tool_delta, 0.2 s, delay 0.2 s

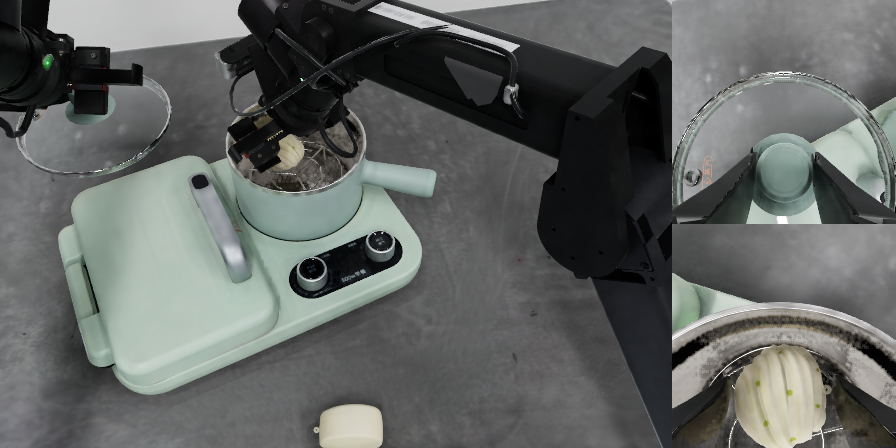R -68 513 512, -31 89 33, 72 0 69, 60. L -250 396 464, 3 78 63, 100 0 -5, 30. Camera 620, 0 79 61, 100 0 0

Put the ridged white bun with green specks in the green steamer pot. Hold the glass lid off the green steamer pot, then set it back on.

R505497435501503499501 L500500500500500500470
